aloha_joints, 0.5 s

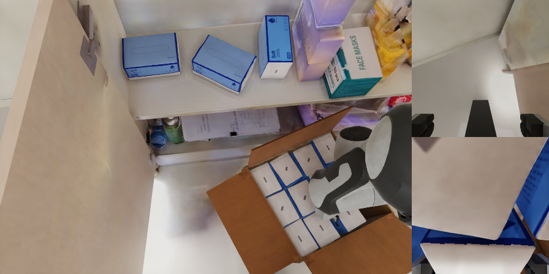R joints 7 54 -13 -130 -25 152 22, 326 -491 302, -49 -34 -80, 67 -74 -9, 75. L joints -1 -39 1 -159 1 120 45, 324 387 747, -1 0 -100, -1 -100 0, 78. Camera 187 -116 1190, 27 7 -96, 24 -97 0
[-0.014, -0.685, 0.014, -2.783, 0.016, 2.089, 0.792, 1.00, 0.116, 0.944, -0.231, -2.277, -0.433, 2.654, 0.388, 0.97]

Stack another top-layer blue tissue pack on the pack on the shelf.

[-0.014, -0.685, 0.014, -2.783, 0.016, 2.089, 0.792, 1.00, 0.120, 0.946, -0.235, -2.280, -0.435, 2.666, 0.391, 0.90]
